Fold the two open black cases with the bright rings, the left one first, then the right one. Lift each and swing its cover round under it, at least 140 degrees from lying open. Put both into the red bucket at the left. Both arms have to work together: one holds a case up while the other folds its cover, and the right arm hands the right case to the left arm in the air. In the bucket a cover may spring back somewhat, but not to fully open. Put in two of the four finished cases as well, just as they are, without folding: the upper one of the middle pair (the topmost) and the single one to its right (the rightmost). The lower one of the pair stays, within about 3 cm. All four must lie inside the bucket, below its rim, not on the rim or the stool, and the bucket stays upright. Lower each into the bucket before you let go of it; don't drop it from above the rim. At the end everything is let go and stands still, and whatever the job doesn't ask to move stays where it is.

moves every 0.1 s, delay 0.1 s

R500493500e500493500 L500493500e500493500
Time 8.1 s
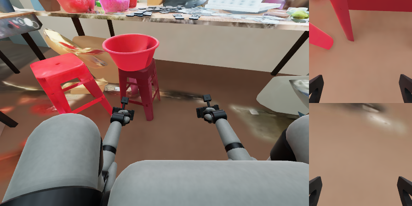C546 R590656383515566574597476501089e578603266 L449659381489567573598521495089e457604264

R500486500e500486500 L502486501e500486501
R501480500e501481500 L502480501e500480501
R501478500e501479500 L501478501e500478500
R500478500e500478500 L501477501e500478500
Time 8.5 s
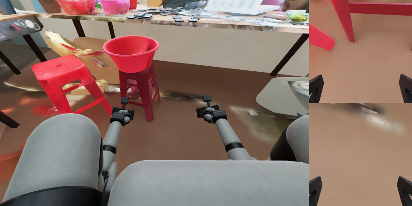C546 R587654383515566574597476501089e575602266 L446658381489567573598521495090e454603265

R500478500e500478500 L501477501e500478500
R500478500e500478499 L502478501e500478500
R500478500e500478500 L501478500e500478500
R500478500e500478499 L501477500e500478500
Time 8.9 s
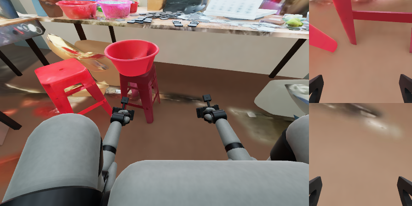C545 R589654385516566574597476501089e577601268 L449657384489567574598521495090e456603267

R500478500e500478500 L502477501e500478501
R500478499e500478500 L502477501e501478501
R501478500e500478499 L501477501e501478501
R500478500e500478500 L501478501e500477501
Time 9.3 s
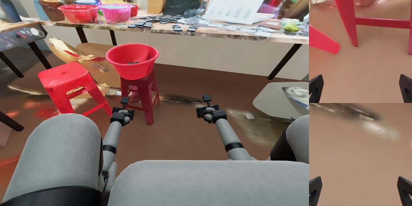C546 R586655380515566574597476502089e575602263 L445658377489567573598521496090e454604260

R500478500e501478500 L501478501e500478501
R500478500e500478500 L501477501e500478500
R501478500e500478500 L501477501e500478500
R500478500e500478500 L501477500e500477500
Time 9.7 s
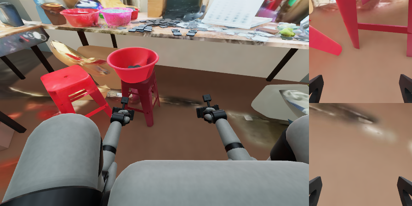C545 R593651383515566574597476501089e581598266 L452654381489567573598521495090e460599264

R500478499e500478500 L501477501e500478500
R500478499e500478499 L501478501e500478501
R500478500e500478500 L501478500e500478500
R500478500e500478500 L501478500e500478500
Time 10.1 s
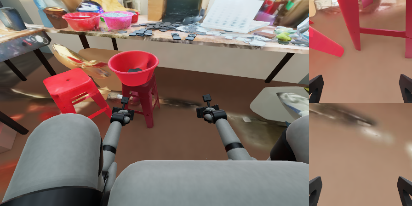C545 R587651388514566574597476503089e577599271 L446655383488567573598521497090e456600267

R500478500e501478500 L501478500e500478500
R500478500e501478500 L501478501e500478501
R501478500e500478500 L501478501e500478501
R501477500e500478500 L501478500e500478500
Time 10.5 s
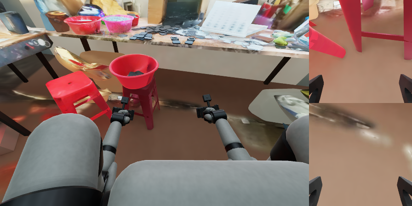C546 R587653383515566574597476501089e575601266 L447657381489567573598521495090e454602264

R500477500e500478500 L501478500e500478500
R500478500e500478500 L501478500e500478500
R500478500e500478500 L501477501e500478500
R500478500e500478500 L501477501e500478500
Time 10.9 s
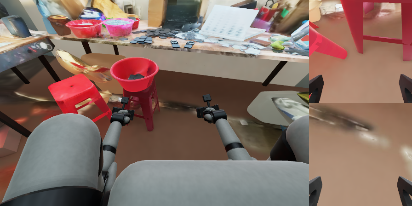C546 R590654386514566574597476502089e580601269 L449657382488567573598521496090e459602265

R501478500e500478500 L501478500e500478500
R500478499e500478500 L501478500e500478500
R500478500e500478500 L501478500e500477500
R500478500e500477500 L501478501e500478501
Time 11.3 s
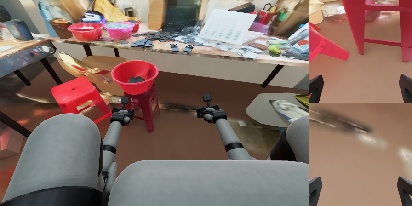C546 R590654382516566574597476501089e577602265 L449658381489567574598521495090e456603264

R500478500e501478500 L501478501e500478501
R500478500e500478500 L501477500e500478500
R501478500e500478500 L501477500e500478500
R500477500e500478500 L501478500e500478500
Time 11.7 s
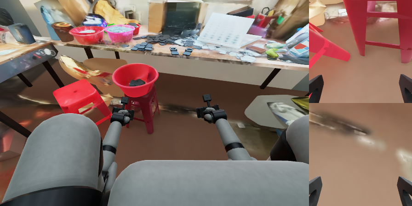C546 R589653385516566573597476501089e576601268 L448657383490567574598521495090e456602267

R500478500e500478500 L501478501e500478501
R500478500e500478500 L501478501e500478501
R500478500e500478500 L501478500e500478500
R500478500e500478500 L501478500e500478500
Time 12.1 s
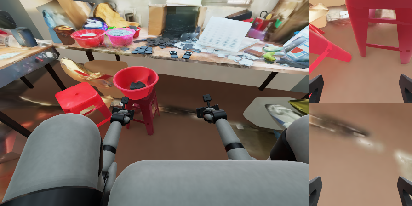C546 R589656383515566574597476501089e577603266 L448659380489567573598521495090e456604263

R500478500e500478500 L501478500e500478500
R500478500e500478500 L501477500e500478500
R500478500e500478500 L500478500e500478500
R500478500e500478500 L501477501e500478501
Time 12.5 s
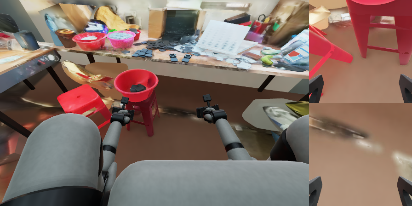C546 R589657384514566574597476503089e578604267 L448660380488567573598521497090e458606263

R500478500e500478500 L501478501e500478501
R500477500e500478500 L501478500e500478500
R500478500e500478500 L501478500e500478500
R500478500e500478500 L501478500e500478500
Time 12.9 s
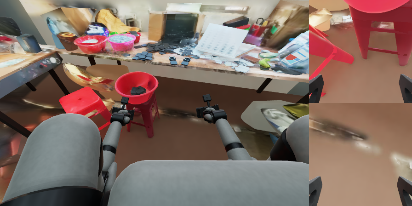C546 R587654385516566574597476501089e574601269 L446657384490567574598521495090e453602267

R500478500e500478500 L501478501e500478500
R500478500e500478500 L500478500e501478500
R500478500e500478500 L500478500e500478500
R500478500e501478500 L501478500e500477500
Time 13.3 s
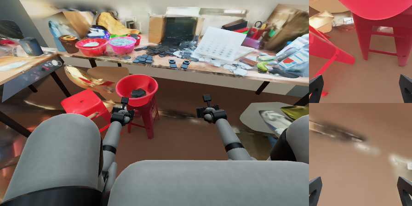C546 R588651379515566574597476501089e576599263 L447655377489567573598521495090e456600260

R500478500e500478500 L501478501e500478501
R500478500e500478500 L501478500e500478500
R500478500e500478500 L501478500e500478500
R501478500e500478500 L500478500e500478500
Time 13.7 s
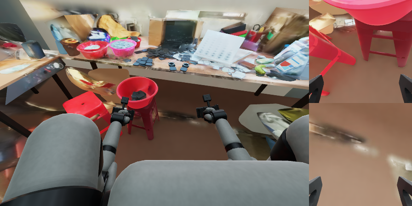C546 R591655384515566574597476501089e579603267 L450659382489567573598521495090e458604265

R500485500e500485500 L500485500e500485500
R500492500e500492500 L501492500e500492500
R500497500e500497500 L501497500e500497501
Re500498500 L501498501e500498501
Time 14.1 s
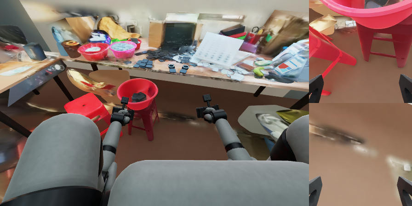C546 R587653384516566573597476501089e575600268 L446656383490567574598521494090e454602266

Re500498500 L501498501e500498501
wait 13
R486493500499497502500 L500488494499497498500
R471488500498493504500 L500476488499494496500
R462485501497491506500 L498469487500493496500
R475491500498494505500 L496484489499495498500
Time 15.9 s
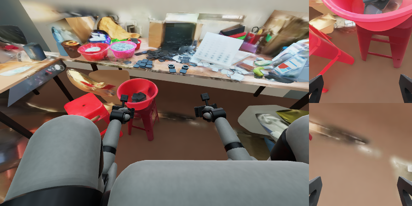C546 R583651384512567573597478504089e575600267 L448651382490568573598518497090e454602265

R478490500498494504500 L499486488498495497500
R470488500497492505500 L500479486498494495500e516506493
R461485501497491506500 L499470486499493495500e520506493
R475487502499494504500 L502481491499496496500
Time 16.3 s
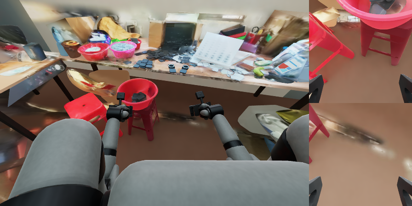C546 R570647384499571570598486516089e575600268 L446641376487570570599512506090e457604261

R476488501499494504500 L501484490499496497500
R469488500497492505500 L498480486498494496500
R461485501497490506500 L499471485499492495500
R475487502499494504500 L500480491500495497500e517501502
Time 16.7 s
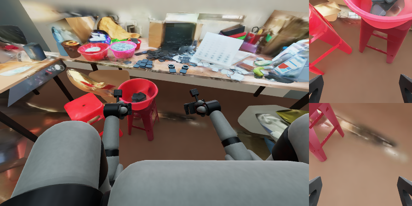C546 R559643384488573567596492525089e575599270 L447633371486572568599507513090e462606260

R475488501499494504500 L500481491499495497500
R467487500497493506500 L500480486497494495500
R459484500497491507500 L499471486499493495500
R473485503499494505500 L498480491500495497500
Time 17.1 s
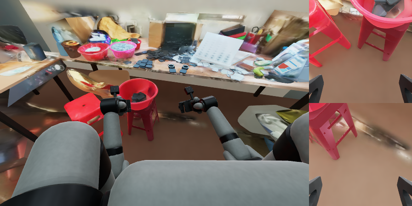C546 R548640384478574563594499534089e575597273 L447625366485575565598502520090e468607262

R474487501499494504500 L500492497
R467488499497492505500 L498498499
R459484499497490507500 L498499499
R474487502498494505500 L498499499
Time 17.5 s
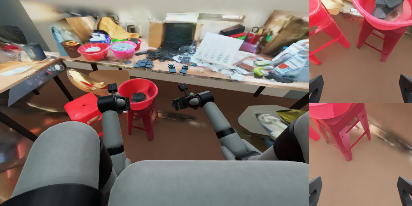C546 R536635385468574559590505543089e573595277 L447621365485574565597500523090e470607262

R476490500497494504500 L498499499
R468491498496492505500 L498499500e506499501
R460486499497491507500 L499498500e506499501
R473487500498494505500 L503498501
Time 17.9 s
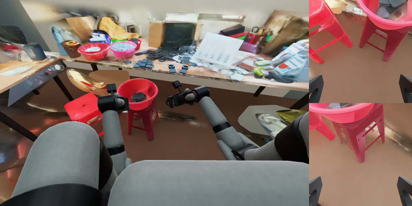C546 R525631385458574553585512551089e571593282 L445621365483575564597501525090e471606263

R474489499498494504500 L502499500
R468489498497493505500
R462486498496491506500
R473487500498494504500
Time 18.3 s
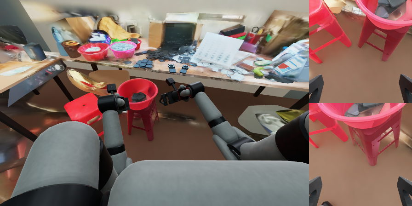C546 R514627385449572546579519558089e568590286 L446621365484575564597500524090e472606263

R479490500498495503500 L502498501
R479493498497495504500 L501498501
R479494497497495504500
R483492499499496503500
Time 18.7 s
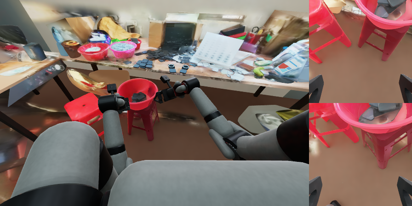C546 R506624385443571541574524562089e566587290 L446621365484575564597500524090e472606263

R485493499499496502500
R487495498499497502500
R488494498499497502500
R489495498499497502500
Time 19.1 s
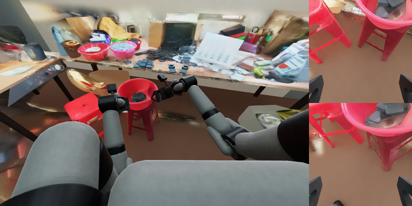C546 R502622385440570538572526565089e564585292 L446621365484575564597500524090e472606263

R489495499499498502500
R489495499499498502500
R491496498499498502500
R494497498
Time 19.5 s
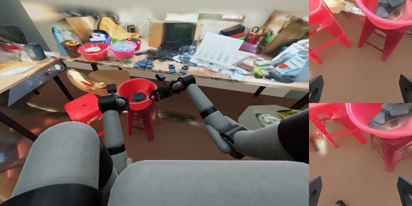C546 R499621385438570536570528566089e563585293 L446621365484575564597500524090e472606263

R496498498
R496498498
R496498498
R497498499
R498498500
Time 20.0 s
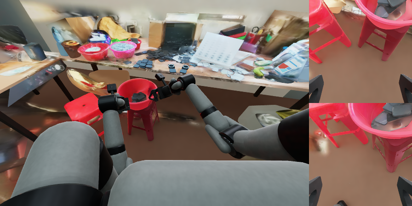C546 R498621385438570535569529566089e563584293 L446621365484575564597500524090e472606263

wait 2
B505499499
B510498497
B515497495
B518496494
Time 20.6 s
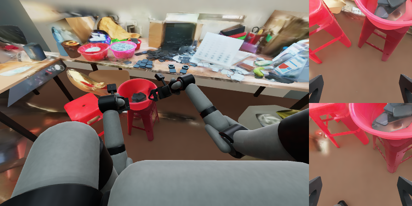C546 R498621385437569535569529566089e563584294 L446621365484575564597500524090e472606263

B519496494
B519496494
B519496494
B518496494
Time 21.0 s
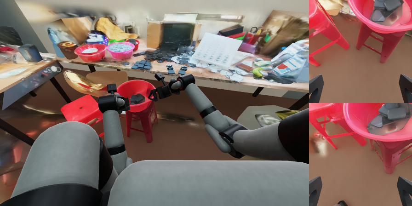C546 R494624381437569535569529566089e560588290 L443625361484575564597500524090e469610259

B518496494
B518495494
B519495493
B519495493
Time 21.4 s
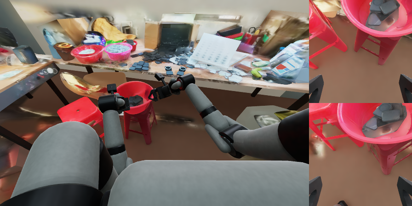C545 R501622387437569535569529566089e565586295 L449623366484575564597500524090e474608264

B519496494
B519496494
B519496494
B519496494
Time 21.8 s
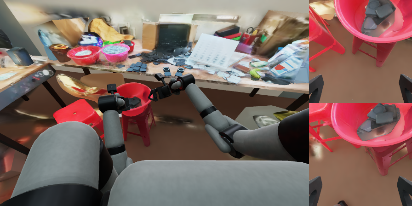C546 R500624384437569535569529567089e565588293 L448625364484575564597500524090e474610262

B519496494
B518496494
B518496493
B518496493
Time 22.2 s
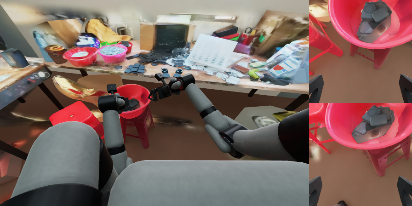C545 R501620385437569535569529567089e567584294 L450621364483575564597500525090e476606262

B519496494
B519496494
B519495494
B519495494
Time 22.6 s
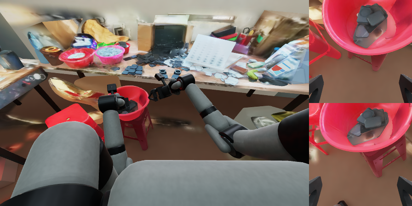C545 R500622387437569535569529567089e565586296 L448623366483575564597500525090e474608265

B519495494
B519496494
B519496494
B519496494
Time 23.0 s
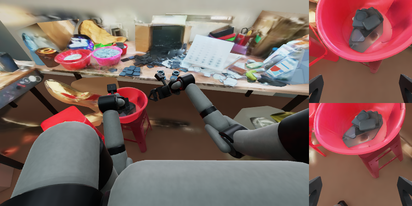C546 R499622386437569535569529566089e564585294 L447623366484575564597500524090e473608264

B519496493
B519496493
B518496494
B518496494
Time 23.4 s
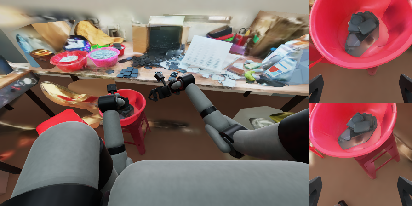C546 R498625386437569535569529567089e564588295 L447625365483575564597500525090e473610263

B518496494
B519496494
B519496494
B519495494
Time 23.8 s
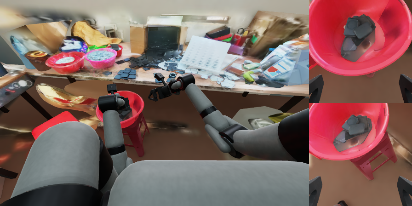C545 R499619386437569536569529566089e564582294 L447620366484575564597500523090e472605264

B519495494
B519495493
B519496493
B519496494
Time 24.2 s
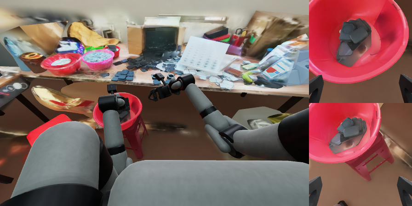C546 R502624383437569535569529567089e567587292 L450625363484575564597500524090e476610261

B519496494
B519496494
B519496494
B519496494
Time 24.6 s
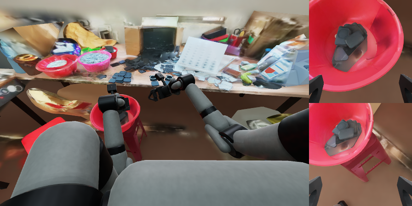C546 R498624381437569535569529567089e564588290 L447625361484575564597500524090e473610259

B519496494
B519496494
B518496494
B518496493
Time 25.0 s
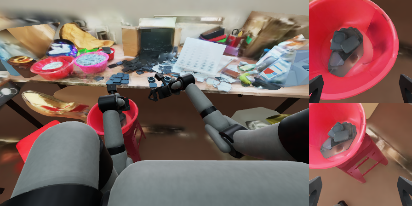C546 R499624386437569534568529567089e566588295 L448625365483575564597500525090e475610263

B518496493
B519496494
B519496494
B519496494
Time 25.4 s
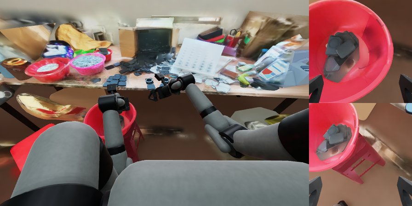C546 R500624384437569535568529567089e566588293 L448625364483575564597500525090e475610262

B519496494
B519496494
B519496494
B519495494
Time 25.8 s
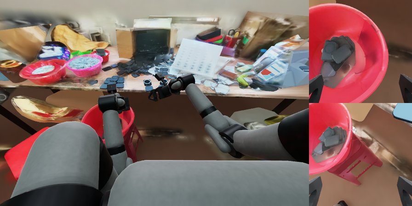C545 R501618385437569535569529567089e567582294 L450619365484575564597500524090e476604263

B519495493
B519495493
B519496494
B519496494
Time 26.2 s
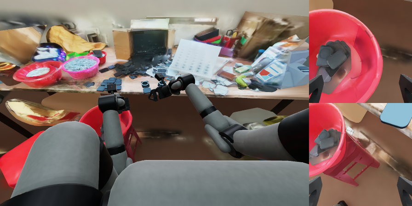C545 R502621386436569534567529568089e569584296 L450622365482575564596500526090e479607264

B519496494
B519496494
B519496493
B519496494
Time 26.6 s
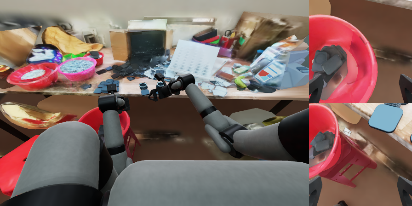C546 R495622388437569535569529567089e561586296 L444623367484575564597500524090e470608266

B518496494
B518496494
B518496494
B519496494
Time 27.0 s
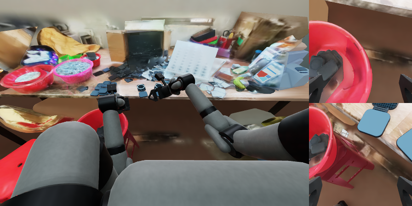C546 R496622386437569535569529566089e561585294 L444622365484575564597500524090e470608263

B519496494
B519496493
B519496493
B519496494
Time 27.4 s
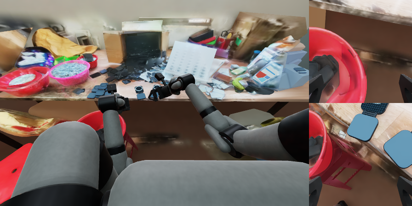C545 R498623385437569535569529566089e563587293 L446624365484575564597500523090e472609263

B519496494
B519496494
B519496494
B519496494
